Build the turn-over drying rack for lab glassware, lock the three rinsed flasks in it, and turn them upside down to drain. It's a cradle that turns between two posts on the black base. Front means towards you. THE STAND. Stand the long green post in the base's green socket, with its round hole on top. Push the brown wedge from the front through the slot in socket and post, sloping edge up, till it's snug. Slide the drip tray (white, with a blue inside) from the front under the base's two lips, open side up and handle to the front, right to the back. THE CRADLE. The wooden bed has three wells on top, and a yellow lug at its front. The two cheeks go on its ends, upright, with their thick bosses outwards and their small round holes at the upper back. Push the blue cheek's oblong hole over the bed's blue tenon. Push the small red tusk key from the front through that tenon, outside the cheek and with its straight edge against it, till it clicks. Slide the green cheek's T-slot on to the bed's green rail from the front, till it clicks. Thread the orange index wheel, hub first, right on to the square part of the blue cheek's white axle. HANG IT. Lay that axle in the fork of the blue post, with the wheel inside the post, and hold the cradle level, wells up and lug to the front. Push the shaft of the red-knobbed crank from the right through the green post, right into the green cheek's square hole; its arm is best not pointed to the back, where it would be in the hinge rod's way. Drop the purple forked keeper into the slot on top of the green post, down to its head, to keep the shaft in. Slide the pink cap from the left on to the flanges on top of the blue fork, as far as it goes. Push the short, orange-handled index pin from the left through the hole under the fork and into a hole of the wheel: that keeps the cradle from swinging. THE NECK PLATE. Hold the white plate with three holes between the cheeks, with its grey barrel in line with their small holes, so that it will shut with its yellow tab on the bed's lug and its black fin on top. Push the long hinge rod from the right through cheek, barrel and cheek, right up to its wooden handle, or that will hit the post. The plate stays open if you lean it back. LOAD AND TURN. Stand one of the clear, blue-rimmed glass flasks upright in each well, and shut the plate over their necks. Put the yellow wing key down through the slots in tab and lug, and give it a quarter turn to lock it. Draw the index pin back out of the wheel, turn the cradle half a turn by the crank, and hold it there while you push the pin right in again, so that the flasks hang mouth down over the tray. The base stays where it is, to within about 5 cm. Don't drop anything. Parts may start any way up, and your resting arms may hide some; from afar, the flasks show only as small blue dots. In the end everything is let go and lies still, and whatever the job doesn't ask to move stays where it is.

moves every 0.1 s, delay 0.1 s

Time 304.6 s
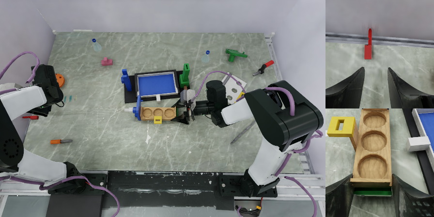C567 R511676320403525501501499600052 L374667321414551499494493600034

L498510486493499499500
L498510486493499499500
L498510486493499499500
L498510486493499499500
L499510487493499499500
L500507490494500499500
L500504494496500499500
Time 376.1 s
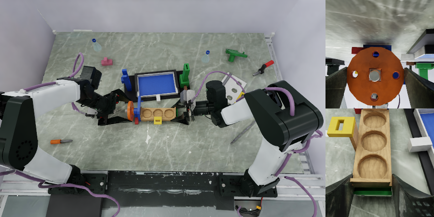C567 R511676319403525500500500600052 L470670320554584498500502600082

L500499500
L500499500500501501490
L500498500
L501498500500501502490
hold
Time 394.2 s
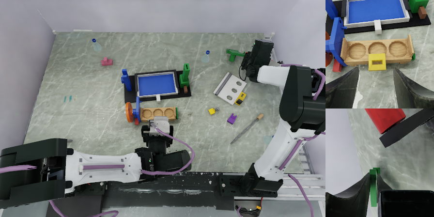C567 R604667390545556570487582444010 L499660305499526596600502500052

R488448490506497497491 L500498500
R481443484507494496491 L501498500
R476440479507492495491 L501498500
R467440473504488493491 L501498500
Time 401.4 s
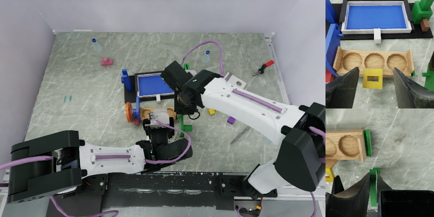C567 R521661317497595531600503500010 L500661313494524597600495507052

L496521500496502505500
L495521499496503505500
L495520498495503505500
L494520498495502505500
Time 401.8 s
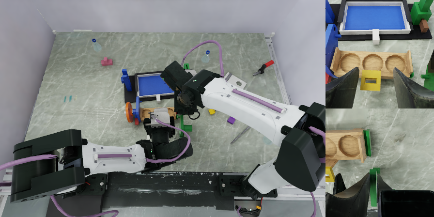C567 R521661317497595531600503500010 L500662313495524597600495507052

L495519498495502505500
L494519499496502505500
L494519499496502505500
L494519498496502505500
L494519498496502505500
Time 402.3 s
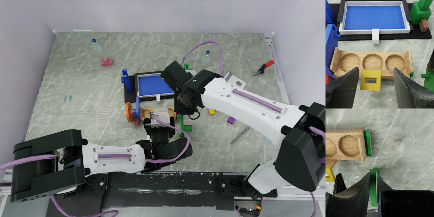C567 R521661317497595531600503500010 L501662313495524597600495506052

L494520498495502505500
L494520498495502505500
L494520498495502505500
L494519498496502505500
L494519498496502505500
L494518498496501505500
L495515499497501504500
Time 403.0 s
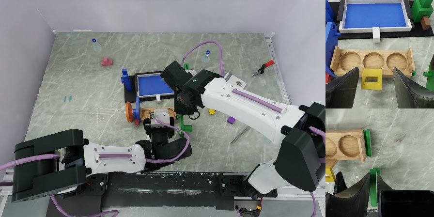C567 R521661317497595531600503500010 L500663313495525597600496506052

L496513499497501503500
L496513499497501503500
L496513499497501503500
L496512499497501503500
L496512499497501503500
L496513499497501503500
L496512499497501503500
L496512499497501503500
L496512499497501503500
L496512499497501503500
L496512499497501503500
L496512499498501503500
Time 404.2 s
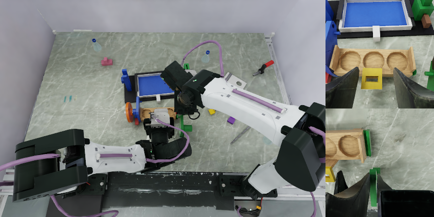C567 R521661317497595531600503500010 L500664313495525597600497506052

L496509499498501503500
L498505499
hold
hold
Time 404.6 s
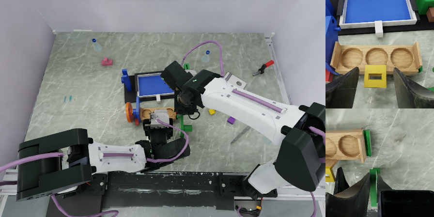C567 R521661317497595531600503500010 L499667313495527596600500505052

hold
hold
L500499500500500500460
L500499500500500500460
L501499500500500500460
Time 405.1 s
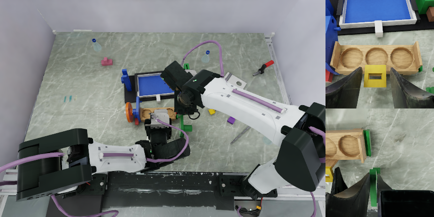C567 R521661317497595531600503500010 L499667313495527596600500505036

L500499500501500500471
L500499500501500500471
L500499500500500500471
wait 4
R498502503500499500491
R497504507499498499491
R495506510
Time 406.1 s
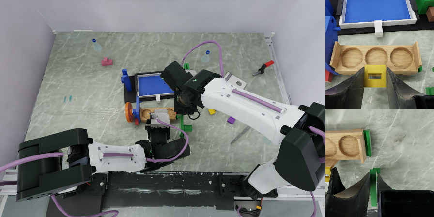C567 R521662317498595531600503500010 L499667313495527596600500505030

R494507511498497499491
R497505508
R498504507
R500503507498498500491
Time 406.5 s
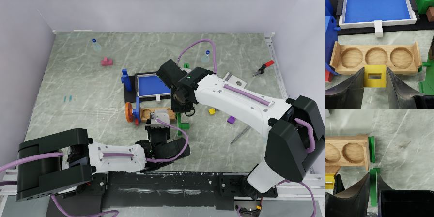C567 R519664320498596530600501502010 L499667313495527596600500505030

R499503508
R499504509498498499491
R499505508
R500505506498498499491
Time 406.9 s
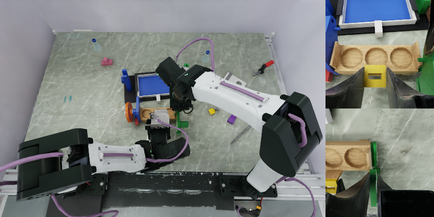C567 R518665322498596529600501503010 L499667313495527596600500505030

R501503504
R501501503
R502499502
R502499502
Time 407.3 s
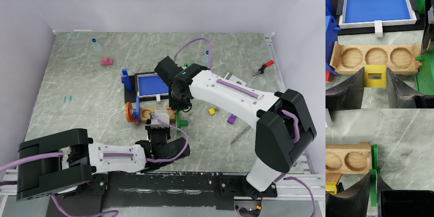C567 R517666323499596528600500504010 L499667313495527596600500505030

R502499502
R502499502
R502499502
R502499502
R501500501
R501500500
hold
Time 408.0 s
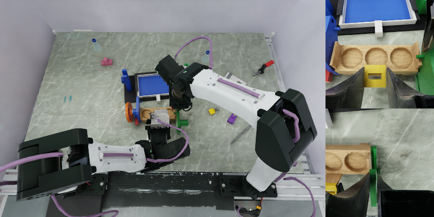C567 R518666323498596527600501504010 L499667313495528596600500505030

hold
R500500501
R500500503499500499491
R500501504
R500501505
R501502505
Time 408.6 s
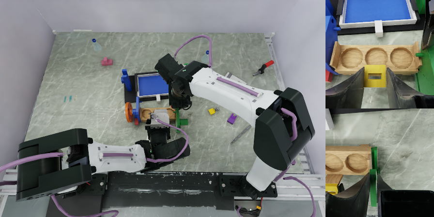C567 R517666324498596527600501504010 L499667313495528596600500505030

R500501505
R500501504
R500501504
R500501503
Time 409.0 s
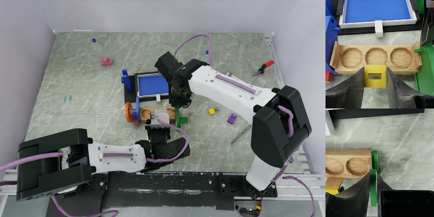C567 R517666326498596527600500504010 L499667313495528596600500505030

hold
hold
hold
hold
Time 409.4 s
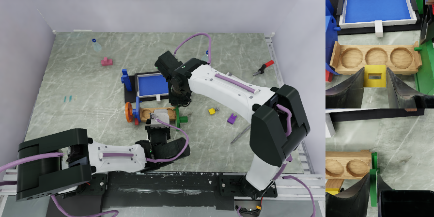C567 R517666327498596527600500504010 L499667313495528596600500505030

R501500502
R500500505
R500500506
R500500507499500499491
R500500508
R500500508
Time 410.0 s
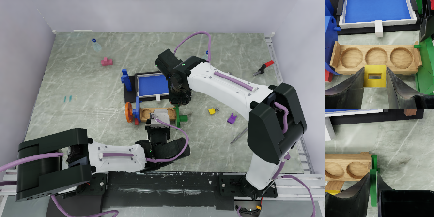C567 R517666328499597525600500504010 L499667313495528596600500505030

R500499510
R500499513
R500498514
R499498516503501500491
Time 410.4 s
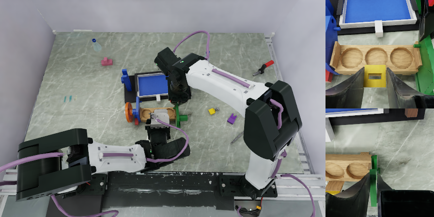C567 R517666329499598522600500505010 L499667313495528596600500505030

R499498517503501500491
R500497516504501500491
R500497514505501501491
R500497510504501500491
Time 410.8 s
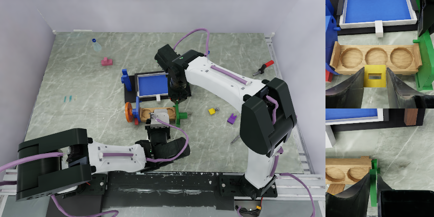C567 R517667331499598521600500504010 L499667313495528596600500505030

R500497509504501500491
R500497509504501500491
R500497509505501500491
R500497509505501500491
R500497509505501500491
R500497509505501500491
R500497509505501500491
R500497509504501500491
R500497509504500500491
R500497508504500500491
R500497508504500500491
R500497508504501500491
R500497508504501500491
R500497508504500500491
R500497508504500500491
R500497508504500500491
R500497508504501500491
R500497508504501500491
R500497508504500500491
R500497508504500500491
R500497508504500500491
R500497508504500500491
R500498508504501500491
R500497506505501500491
R500496505506501500491
R500495503506501501491
R500494501507501501491
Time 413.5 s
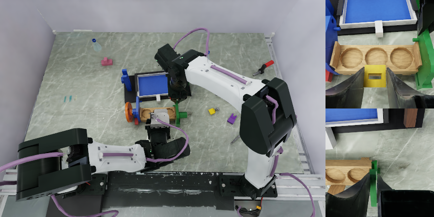C567 R517666332500597523600499504010 L499667313495528596600500505030

R501495498505501501491
R501496494
R501497493
R501498492
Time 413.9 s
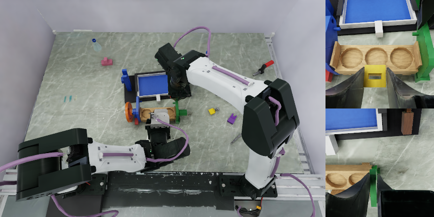C567 R517666334499596528600500504010 L499667313495528596600500505030

R501498491
R501498491
R501498491
R501498491
R501498491
R501498492
R501498493
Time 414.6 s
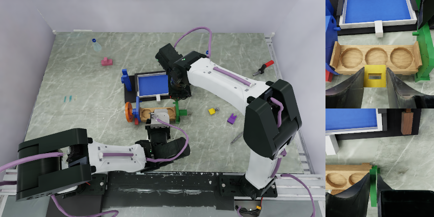C567 R517666334499596529600500504010 L499667313495528596600500505030

R502498494
R502498494
R502498494
R502499494
R502498494
R502499494
R502499494
R502499494
R502499494
R502499494
R502499494
R502499494
R502499494
R502499494
R501499499
R500500502
R500500505497500499491
R499500505497500500491
R497500507497499500491
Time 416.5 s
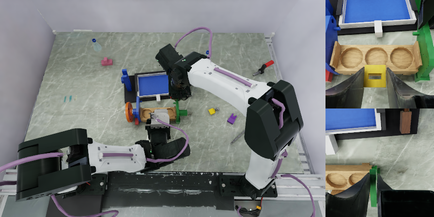C567 R517665334500595530600500503010 L499667313496528596600499505030

R496503509496499500491 L499502500
R495504511496499501491 L498503500
R495506511496499501491 L498504500
R495506510497499501491 L498504499
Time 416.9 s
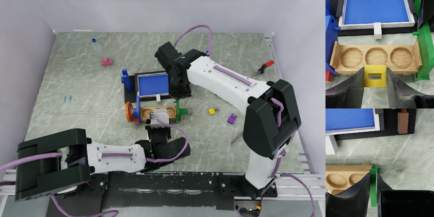C567 R518664335501596529600498503010 L499666313495527596600498505030

R495506510497499502491 L498504499
R495506510497499502491 L498504499
R495506510498499502491 L498504499
R495506510498499502491 L498504499
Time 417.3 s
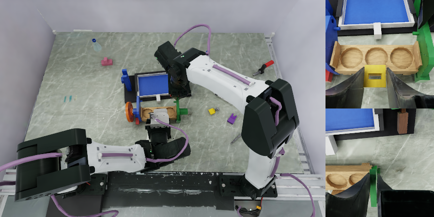C567 R518664335502596528600497503010 L499666313496527596600497505030

R495506510498499502491 L498504499
R495506509498499502491 L498504499
R495506510498499502491 L498504499
R495506510498499502491 L498504499
R495506510498499502491 L498504499
R495506510498499502491 L498504499
R495506510498499503491 L498504499
R495505509499499503491 L499504499
R496503508 L499503499
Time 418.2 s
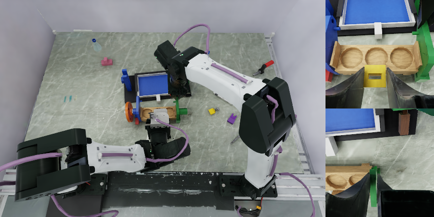C567 R517665335501597526600498503010 L499666313495527596600498505030

R496502507 L500503499
R496502507 L500503499
R497502507 L500503499
R497502507 L500503499
R497502507 L500503499
R496502507 L500503500
R496502507 L500503500
R496502507 L500503500
R497502507 L500503499
R497502507 L500502500
R497501507 L500502500
R497501506 L500502500
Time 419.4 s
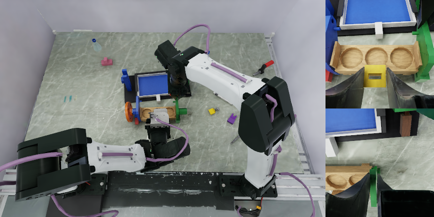C567 R517665335500597526600499503010 L499666313495527596600499506030

R498501506 L500502499
R498501506 L500502499
R497501505 L500502500
R497501505502498501491 L500502500
R497501504503498501491 L500502500
R496501503503498501491 L500502499
R497502503503498501491 L500502500
R497502503503498501491 L500502500
R497502503503498501491
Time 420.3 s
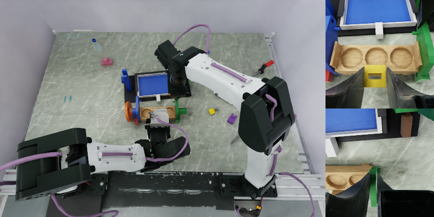C567 R517665336500597526600499504010 L499666314495527596600499506030

R497502502503499501491 L500502499
R498502502 L500502499
R498502501 L500502499
R498502501 L500502500
R498502501 L500502500
R498502501 L500502500
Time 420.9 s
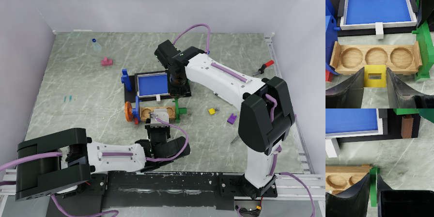C567 R516665336499596526600499504010 L499666314495527596600500506030

hold
hold
hold
hold
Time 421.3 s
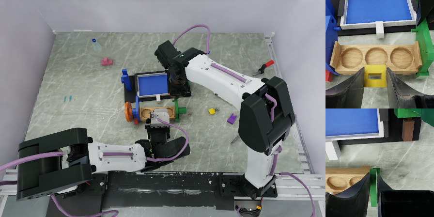C567 R516666337499596528600500505010 L498667313495528596600501505030

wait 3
R500499503
R501499506
R500499508
R499499507
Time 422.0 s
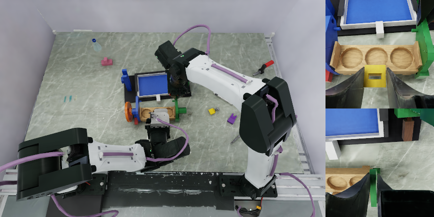C567 R516666337499596528600500505010 L498667313495528596600501505030

R499499507
R499499507
R499499507
R499500506
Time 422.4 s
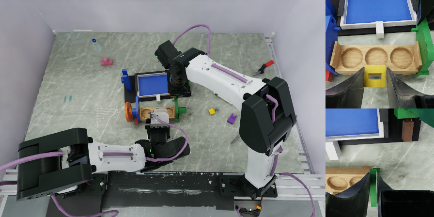C567 R516666337499596529600500505010 L498667314495527596600500505030

R499500505
R500500502
hold
hold
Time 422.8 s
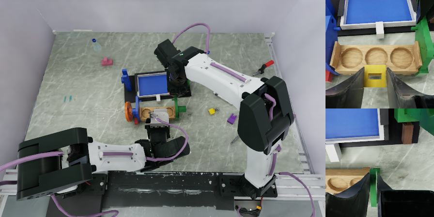C567 R516665338499596529600499505010 L498667314495527596600500506030

hold
hold
hold
hold
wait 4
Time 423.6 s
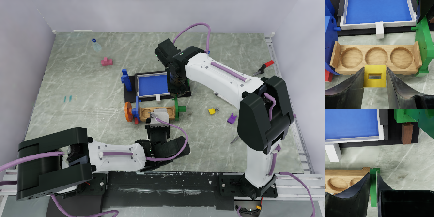C567 R516666338499596528600500505010 L498667314495527596600500506030

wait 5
R499500501500500501540
R499500501499500501540
R500501500499500500539
R502505493497499498507
R503509487495499497500
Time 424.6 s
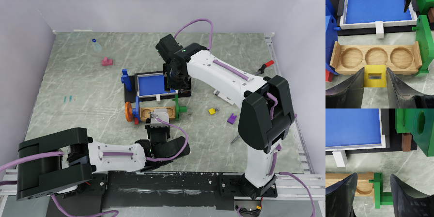C567 R515663342496595532600503503051 L498667314495528596600500505030

R504510485495499497500
R504510485495499497500
R504510485495499497500
R504497485495499497500
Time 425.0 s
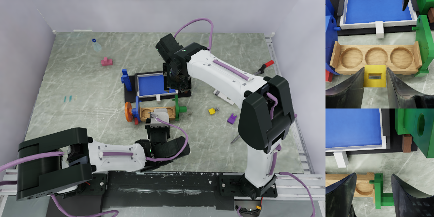C567 R515663342496594533600503504052 L498667314495528596600500505030

R504484485496499498500
R505474485496499498500
R504466485496499498500
R509461483498498500500
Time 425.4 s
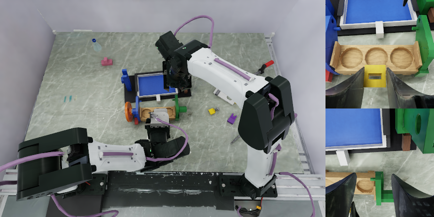C567 R515660343496594533600503504052 L498667314495528596600500505030

R514459481499498501500
R526465488501497504505
R535469498503496507505
R539479504503495508500
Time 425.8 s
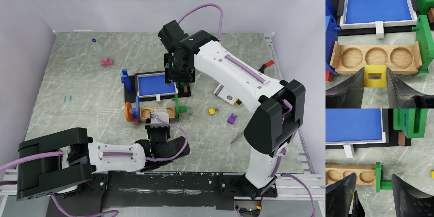C567 R517649344493593537600506505055 L498667314495528596600500505030

R539490509504494508500
R533497512505491508500
R530499513506489508500
R520498509505490507500
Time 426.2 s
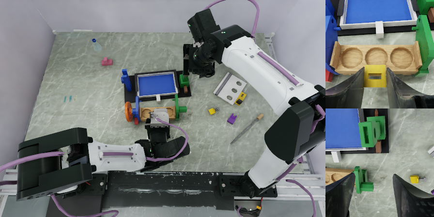C567 R532645350487590542599512505057 L498667314495528596600500505030

R520496509506490507505
R521496509507489507505
R527499510508489506500
R523498508507491505500
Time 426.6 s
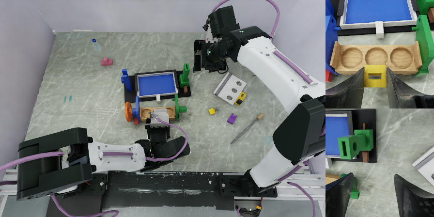C567 R542645356481586547598516511061 L498667314495528596600500505030

R523499508508491505500
R522499507509489505500
R528500508510489505500
R523498506508491504500
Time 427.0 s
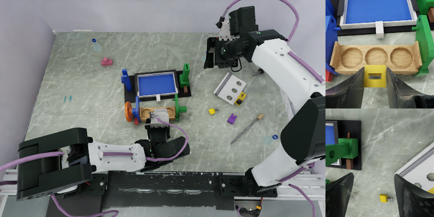C567 R553646361478582553597516516061 L498667314495528596600500505030

R522497506510491503500
R520498505511489502500
R527501505511489502500
R522499503509491502500
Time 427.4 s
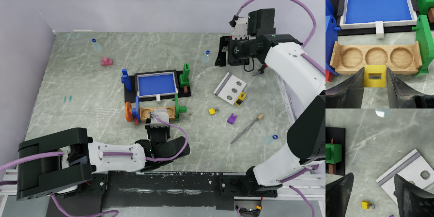C567 R564647365476577559597515520061 L498667314495528596600500505030

R524498503511491501500
R522499502512490501500
R527501501513489500500
R522499501511491501500
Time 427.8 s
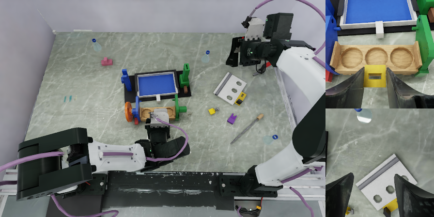C567 R576648368475572565596511524061 L498667314495528596600500505030

R522499501511491499500
R520501500512490499500
R525505499512489498500
R521506497510491499500
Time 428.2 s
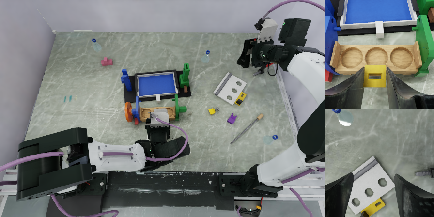C567 R587649370476567571596505528061 L498667314495528596600500505030

R523505497510491498500
R521507497511490497500
R525511496511490497500
R519512495509491498500
